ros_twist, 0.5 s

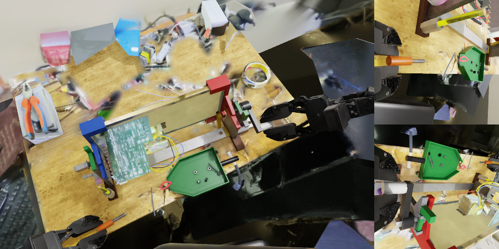R 402 -250 148, 19 75 -63, 89 14 44, 20. L 248 254 15, 27 -76 -59, -94 -33 -1, 16. Camera 157 24 823, 40 -9 -91, -21 -98 0

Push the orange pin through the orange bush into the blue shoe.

right_twist: {linear: {x: 0.000, y: 0.000, z: -0.001}, angular: {x: 0.00, y: 0.00, z: 0.00}}
right_gripper: {position: 0.000}
left_twist: {linear: {x: 0.037, y: 0.078, z: 0.142}, angular: {x: -0.02, y: 0.01, z: -0.04}}
left_gripper: {position: 0.000}
